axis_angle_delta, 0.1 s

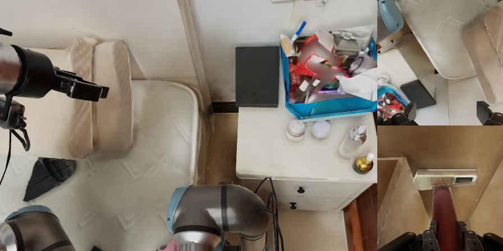R 482 132 120, 74 29 -61, -36 93 0, 34. L 376 304 910, 49 -2 -87, 1 100 -2, 87. Camera 218 -119 1356, 32 38 -87, 50 -85 -19

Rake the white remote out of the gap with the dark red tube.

right position: -1.8 -1.0 -0.3; rotation: -0.29 0.37 0.88 0.9; gripper: 0.0
